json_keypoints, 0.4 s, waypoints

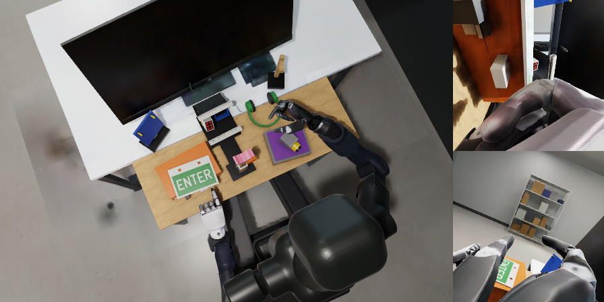R 392 -95 340, -7 98 17, 92 0 39, 34, tips 16 90 172, 17 140 186, 0 92 117, -19 97 120, -36 104 117. L 311 159 91, 95 -30 -10, 9 -2 100, 32, tips -3 92 164, -2 143 176, 10 97 113, 24 100 112, 41 104 109. Camera 177 167 1456, 18 -8 -98, -44 -90 0
{"right": {"points": [400.9, -212.7, 319.3, 367.2, -94.8, 329.0, 417.0, -94.7, 350.2], "thumb": [16.1, 90.3, 171.6], "index": [16.7, 140.5, 186.2], "middle": [-0.1, 92.5, 117.0], "ring": [-18.5, 97.4, 119.8], "little": [-35.9, 103.5, 116.9]}, "left": {"points": [196.8, 195.8, 102.6, 313.0, 158.7, 116.8, 308.2, 160.0, 65.5], "thumb": [-3.4, 92.3, 164.0], "index": [-2.5, 143.3, 175.6], "middle": [9.6, 97.0, 112.7], "ring": [24.4, 100.1, 112.2], "little": [41.2, 103.9, 108.7]}}

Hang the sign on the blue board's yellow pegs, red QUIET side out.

{"right": {"points": [400.9, -212.7, 319.5, 367.5, -94.8, 329.4, 416.6, -94.7, 350.2], "middle": [0.0, 92.5, 116.9]}, "left": {"points": [229.3, 179.6, 102.4, 346.9, 147.9, 115.3, 342.2, 149.0, 66.0], "thumb": [-3.4, 92.1, 164.0], "index": [-2.5, 143.4, 175.7], "little": [41.2, 103.9, 108.6]}}
